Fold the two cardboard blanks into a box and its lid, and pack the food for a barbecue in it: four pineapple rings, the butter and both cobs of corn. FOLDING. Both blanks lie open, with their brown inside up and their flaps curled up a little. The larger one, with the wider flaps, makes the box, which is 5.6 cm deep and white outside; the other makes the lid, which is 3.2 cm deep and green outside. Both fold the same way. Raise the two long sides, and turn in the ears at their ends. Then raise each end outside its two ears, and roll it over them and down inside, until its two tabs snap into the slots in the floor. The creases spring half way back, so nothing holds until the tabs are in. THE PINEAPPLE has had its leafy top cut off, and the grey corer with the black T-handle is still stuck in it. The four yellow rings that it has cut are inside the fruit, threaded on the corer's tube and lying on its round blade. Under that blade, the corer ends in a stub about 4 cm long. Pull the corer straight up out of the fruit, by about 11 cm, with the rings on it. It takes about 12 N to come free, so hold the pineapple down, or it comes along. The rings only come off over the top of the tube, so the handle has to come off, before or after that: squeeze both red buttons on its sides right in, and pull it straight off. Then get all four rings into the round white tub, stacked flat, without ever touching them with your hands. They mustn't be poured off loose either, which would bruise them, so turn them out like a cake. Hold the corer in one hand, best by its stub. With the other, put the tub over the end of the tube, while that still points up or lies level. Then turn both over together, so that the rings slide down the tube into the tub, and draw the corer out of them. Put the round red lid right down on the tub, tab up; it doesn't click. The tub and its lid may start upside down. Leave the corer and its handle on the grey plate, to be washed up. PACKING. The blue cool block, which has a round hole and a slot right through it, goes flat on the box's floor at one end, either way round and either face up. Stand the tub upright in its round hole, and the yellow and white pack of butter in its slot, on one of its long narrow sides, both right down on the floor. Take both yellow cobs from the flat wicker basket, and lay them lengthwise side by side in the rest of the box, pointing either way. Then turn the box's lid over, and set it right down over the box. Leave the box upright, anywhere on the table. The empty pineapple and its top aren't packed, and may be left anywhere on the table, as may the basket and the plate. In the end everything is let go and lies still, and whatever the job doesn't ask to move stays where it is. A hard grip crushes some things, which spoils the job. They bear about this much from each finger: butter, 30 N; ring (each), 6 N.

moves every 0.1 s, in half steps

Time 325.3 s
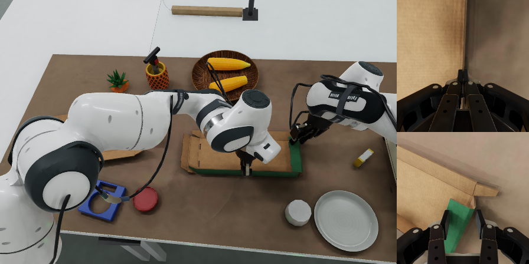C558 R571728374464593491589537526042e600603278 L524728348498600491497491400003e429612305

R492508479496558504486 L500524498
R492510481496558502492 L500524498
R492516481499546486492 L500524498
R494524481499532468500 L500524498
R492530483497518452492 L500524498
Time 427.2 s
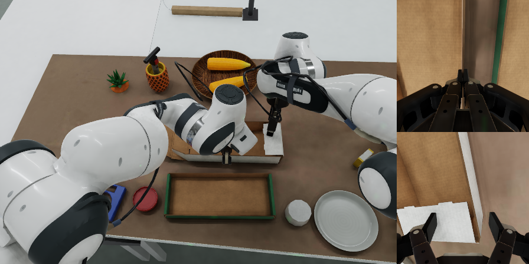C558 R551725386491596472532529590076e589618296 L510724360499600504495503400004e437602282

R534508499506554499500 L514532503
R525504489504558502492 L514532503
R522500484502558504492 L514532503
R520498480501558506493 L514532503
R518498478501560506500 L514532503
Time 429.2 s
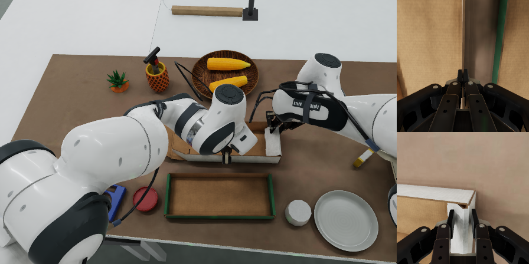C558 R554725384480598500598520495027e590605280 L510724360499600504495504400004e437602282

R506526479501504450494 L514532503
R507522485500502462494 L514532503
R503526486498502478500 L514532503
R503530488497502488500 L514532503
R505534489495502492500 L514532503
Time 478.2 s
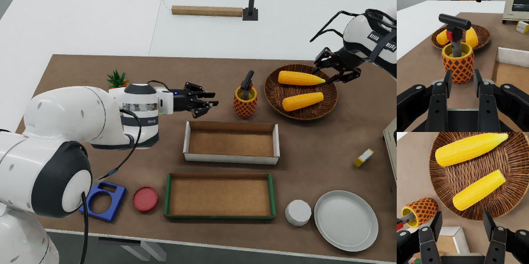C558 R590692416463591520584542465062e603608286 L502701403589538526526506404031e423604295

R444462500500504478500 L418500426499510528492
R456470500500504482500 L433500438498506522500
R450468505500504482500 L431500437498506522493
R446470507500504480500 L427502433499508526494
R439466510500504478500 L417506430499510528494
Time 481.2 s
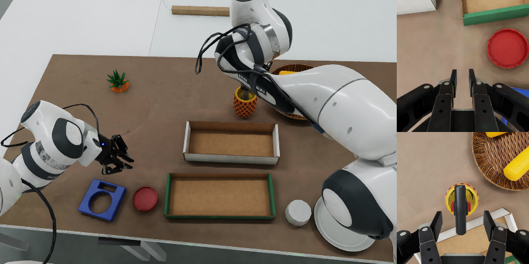C558 R530686416510598517588500452062e573622294 L430715350544590500485508401020e405593249

R497496508 L435514450498512520500
R498496504 L430518447498512522500e514506458
R500496500 L424520443496514524500e516506460
R502496498 L435516452498512520500
R502498498 L443512457500514518500
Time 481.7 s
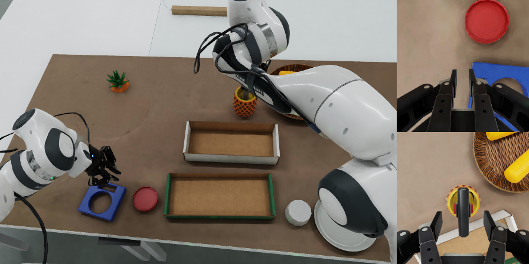C558 R530686417511598518588499453062e572623295 L419720342536593497480504402020e406593244

R502500496 L450510463500514518500
R502500496 L452510465500514518500
R502500496 L457508470500512516500
R502500496 L461504476499512514500
R502500496 L466502479501512514500
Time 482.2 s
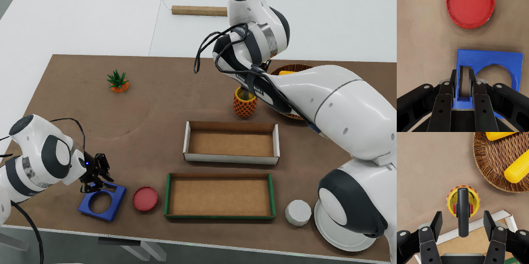C558 R530686417511598518588499453062e572623295 L413723337530595494477501403020e407594242

R502500496 L470502481501512512500
R502500496 L472500483501510512500
R502500496 L470500485501510512500
R502500496 L470500485501510512500
R502500496 L475500488501510512500
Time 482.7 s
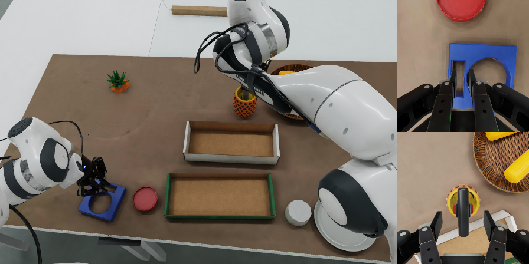C558 R530686417511598518588499453062e572623295 L410724335528596493475500403020e407594241

R502500496 L479498492501508510500
L481496494503508510500
L483494496503508510500
L484494498503508510500
L484494498503508508500
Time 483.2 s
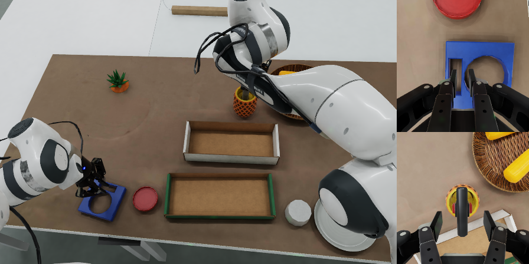C558 R530686416511598518588499453062e572623295 L409724334526596492473500404020e407594240

L486494497503506506500
L492496497
L496498498
hold
R496502502
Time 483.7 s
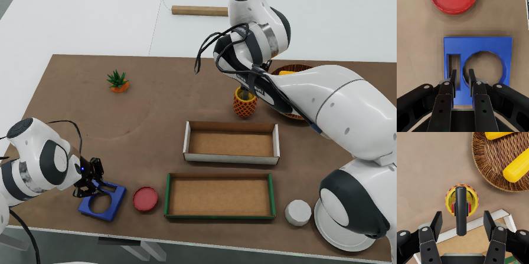C558 R530685416511598518588499453062e573622295 L408723333523597493471500404020e408594239

R496500502
R496500502
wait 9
R498520502 L500518502
R500538502 L500534504
R500538502 L500532504
R500544500 L501540508
R500544500 L503540510
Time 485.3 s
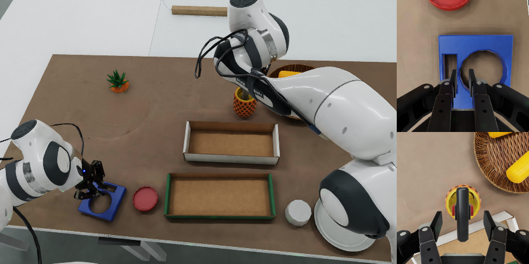C558 R530690416510598518589499454062e572623295 L407727333523597491470498405020e408594243

R500542500 L505540510
R502534500 L509530509
R502530502 L509520511
R500526502 L509510511504496498500
R500526502 L509506511506496497500
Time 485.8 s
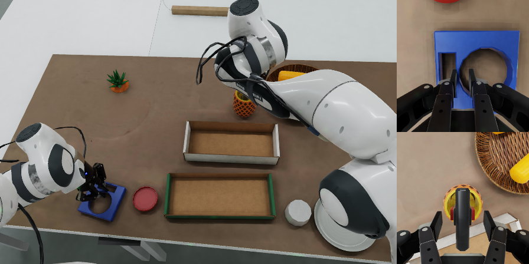C558 R530695416510598518589499454062e572623295 L407731332522597490470497405020e408593247

R500526502 L509504511506496497500
R500528502 L511502511506496497500
R500528502 L509504507
R502522502 L504504504
R502516502
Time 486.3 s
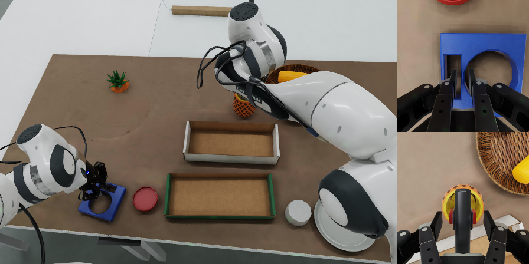C558 R530699416510598518589499455062e572623295 L408732334523597493471499404020e408593248

R502510504
R502508504
R500506504
R500506504
R500506502
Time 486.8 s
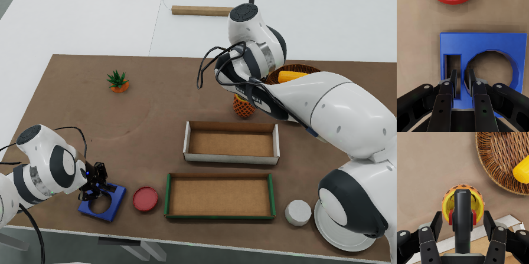C558 R530699416510598518589499454062e572623295 L408732334523597493472500404020e407593248

R500504502
hold
hold
hold
R500498500502500500460 L500498500500500500480
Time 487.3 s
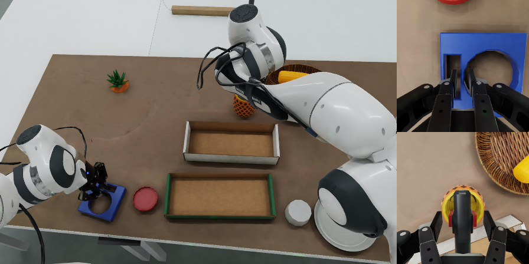C558 R530700416510598518588499453062e572623295 L408732334523597493472500404020e407593248

R500498500502500500460 L500498500500500500480
R500498500500500500460 L500498500500500500482
R502500498500500500460 L500498500500500500494
R502500496500500500471 L500498500500500500494
R502500496500500500471 L500498500500500500494
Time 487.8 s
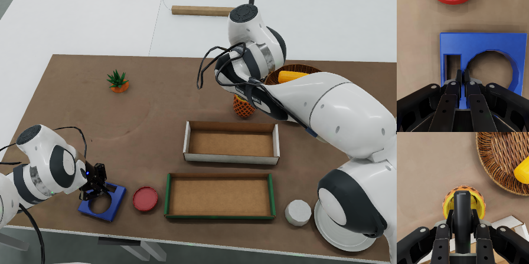C558 R530700417510598519588500453029e572623295 L408732334523597493472500404007e407593248

R502500496500500500471
hold
hold
R502500496
hold
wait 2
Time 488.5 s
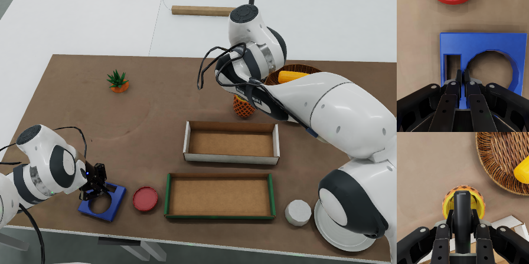C558 R530700417510598519588500453029e572623295 L408732334523597493472500404007e407593248

hold
hold
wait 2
R500480500 L517462510500496500494
R502458500 L532426523500492502494
R502438500 L554420537500484502494
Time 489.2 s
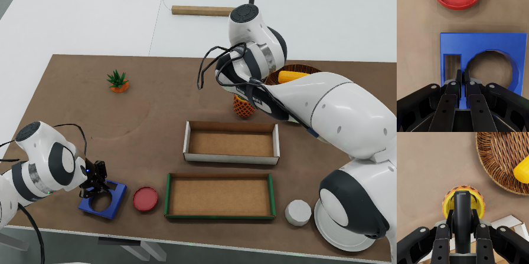C558 R530699416510598519588500453029e572623295 L409729335524597493472500404007e408593246

R502424498 L569428547500480504494
R502416500 L577446548498476504494
R500432500 L562468536496482502494
R510454481492508501490 L562476538496480502494
R522474460488516503490 L565476542496478502494
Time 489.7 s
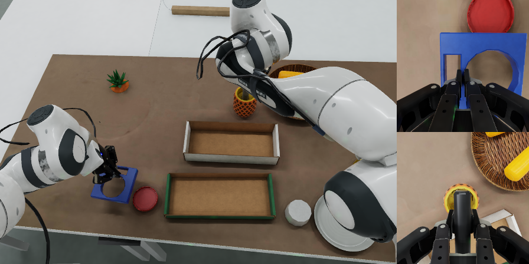C558 R531688415510598518587500451029e574620292 L421718344522598499484502401007e409594242

R530484441484524506490 L573474551496476502494
R523486445485520508490 L559482544496480502494
R526488435483522510490 L561484548494480501494
R529490427483524510490 L566484552494476501494
R534494416481528512490 L574480559496474502494
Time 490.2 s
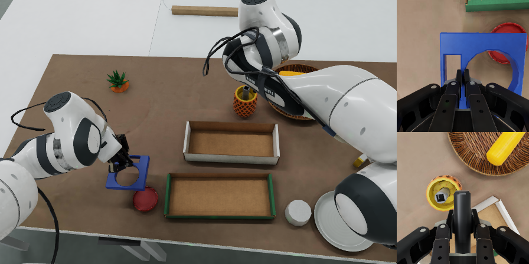C558 R537688406510599510579498439029e576615289 L432713351521598501496502400007e411593245

R525492429485522510490 L561486548496480502494
R527492427485522510490 L565486550496478500494
R526494421483524512490 L568488553498476500494
R532496414481528512490 L576484559498472500494
R523494431485522512490 L563490550498478500494
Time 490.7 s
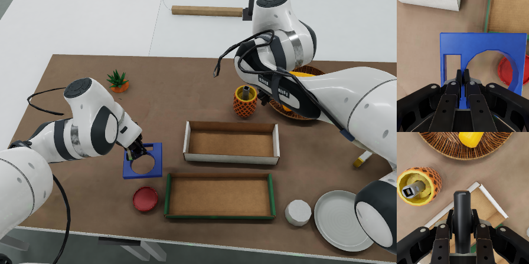C558 R543690393508600500569494427029e580609282 L444708359520598504508502400007e413593250

R525492429485522510490 L568490551498478500494
R525494425483524510490 L572490553498474502494
R528496417481528510490 L580488560500470502494
R520492436485522510490 L563494550500476502494
R521492434485522510490 L563496550500476504494
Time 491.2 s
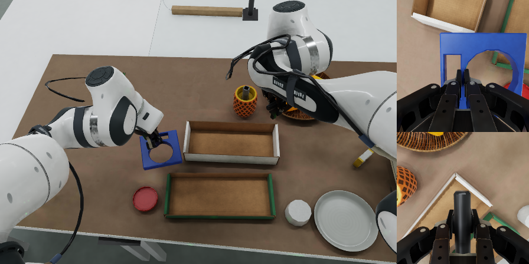C558 R549691382505599491557489419029e585604277 L457704366520598507522503402007e415593255

R523494429483524508490 L566496554498474504494
R526496421481528508490 L576492559500470504494
R518492438485522508490 L563496550500476504494
R520492438485522508490 L568498551500474502494
R521494434485526508490 L570498553500470502494
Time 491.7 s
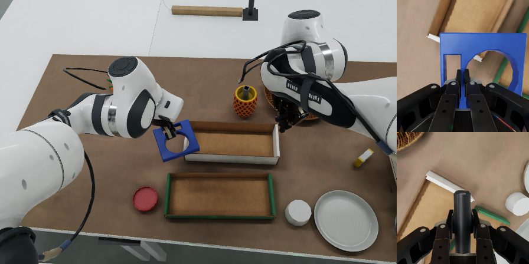C558 R555694370502598481545482413029e588601272 L469701372518598510537503407007e417593262

R525496425481528506490 L580496558502466502494
R516492440484522506490 L567500547502474502494
R518494438484524506490 L573502545502472500494
R519496432482526506490 L577504546502468500494
R523498425482528506490 L581504548502464500494
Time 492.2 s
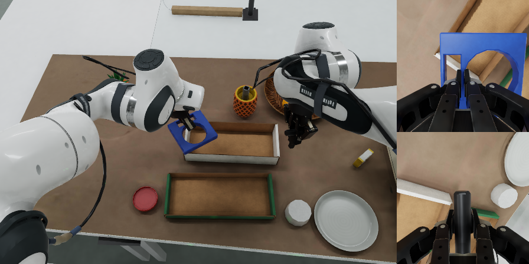C558 R562697357499596471531472409029e592598267 L482698378515598515553505415007e419594269

R528500421480530504490 L589506545502462498494
R530500417480532502490 L591510543504462496494
R528500419480532502490 L586512540504462496494
R526502419480532502490 L584516536504462496494
R526504419478532502490 L584518532506460495494
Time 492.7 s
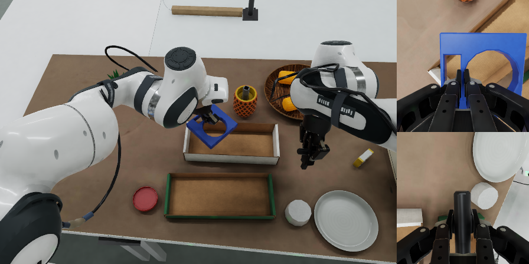C558 R570702342496591459513460409029e596596261 L496698382512597520571506429007e422596277

R526504423478530500490 L581518528506462495494
R527504425480530500490 L579522522505462493494
R527506425480530498490 L576524520505462493494
R525506427480532498490 L572526519505462493494
R525506427480532498490 L570530515507462493494
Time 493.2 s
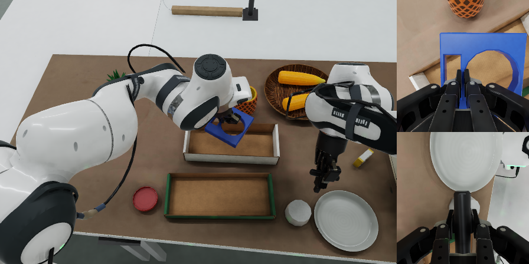C558 R578709326492585448494447415029e600595257 L509700382509596526585506448007e426599283

R525506429480530498490 L567534511507462491494
R525508429479530496490 L565536507507462491494
R525508431479530496490 L562538502507462491494
R525510431477530494490 L560540500509462491494
R522508437479528496490 L558540498509464491494
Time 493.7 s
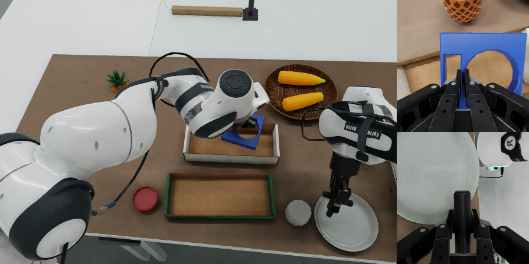C558 R585716310488577438477437426029e602594255 L520705379506595531595505469007e431601287

R514500460486522497490 L545532504507472491494
R509496471488520499490 L539530504507476493494
R506492479492518499490 L533526509505480493494
R504490483492516499490 L531526509505482493494
R505490489494514501490 L529524507506484495494
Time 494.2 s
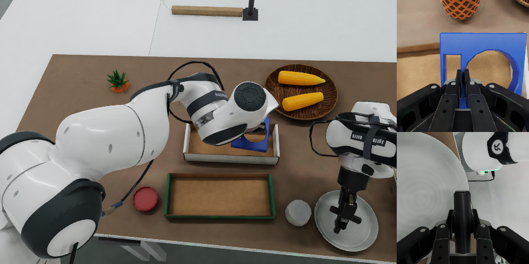C558 R589719301486572432468432434029e603594255 L525708376504594534598502481007e434603288

R504488496496514500490 L527522509506486495494
R502486502496512500490 L525520510506488495494
R502486504498512502490 L523520510506490495494
R501486506498510502490 L519520510504490498494
R501486508498510502490 L519520510504490498494
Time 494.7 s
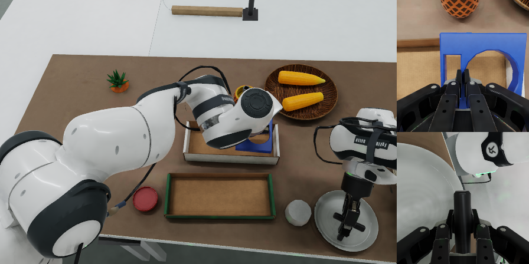C558 R591721295484569430463429439029e604594255 L528710375503593535599501488007e436604288

R501486510498510502490 L519520510504490498494
R499484514500508502490 L515518513504494498494
R498482520502506502490 L513516513
R496480522502506502490 L510512515
R494480525502506502490 L510512515
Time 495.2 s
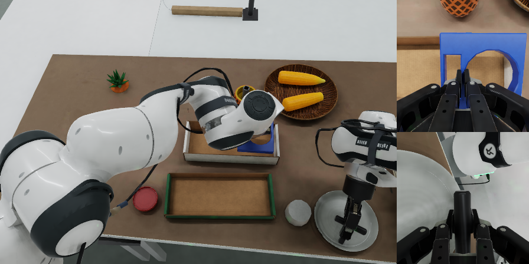C558 R591722294483568429462429441029e604594255 L529711375503593536600500490007e437605289

R495480527502504504490 L510512515
R495480527504504504490 L509512513
R494480525502504504490 L509512511
R494482521 L509510507
R495488513 L507506505
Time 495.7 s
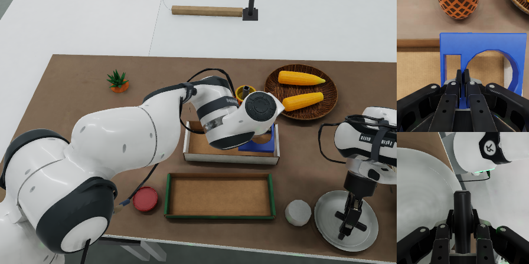C558 R591720297480569431461430441029e604594254 L530713376503593537600500491007e438606290

R497494506
hold
L498496498
R500504498 L498496498
R502504500 L498496498
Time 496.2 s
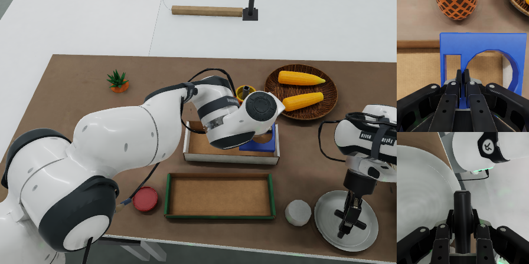C558 R590719297480569430461429441029e604594254 L530713377503593537600500491007e438606290

R502504500 L498498498
R502504500 L496498498
R502504500 L496498498
L496498498
L496498496
L496498496
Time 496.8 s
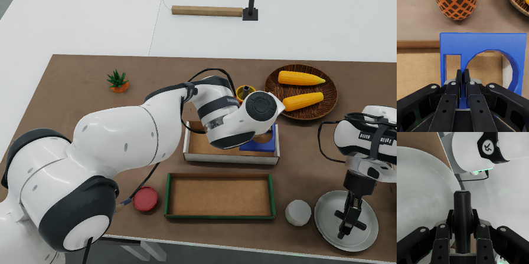C558 R591719297480568430461429442029e604594255 L530713377503593537600500491007e438606290

L496498496
L496498496
L496498496
L496500496
L496500496
L498500498
hold
